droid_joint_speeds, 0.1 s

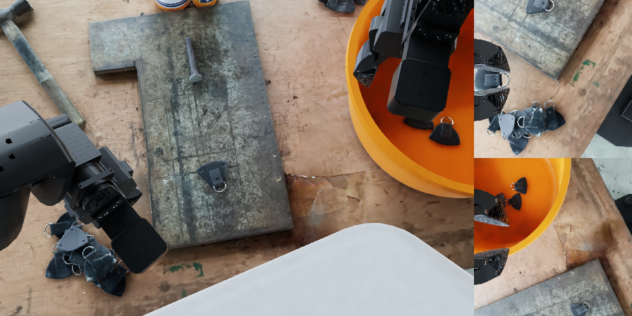R joints -73 -60 70 -109 9 -19 95, 414 -233 212, 0 0 -100, 42 91 0, 32. L joints 75 131 50 -130 -5 23 -60, 332 157 91, 1 1 -100, -51 86 0, 20. Camera 144 12 839, 30 -5 -95, -17 -99 0

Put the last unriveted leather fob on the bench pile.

[-0.03, 0.72, 0.20, 0.13, 0.14, -0.41, 0.04, 0.64, -0.25, -0.83, -0.70, -0.59, -0.74, -0.08, -0.07, 1.00]
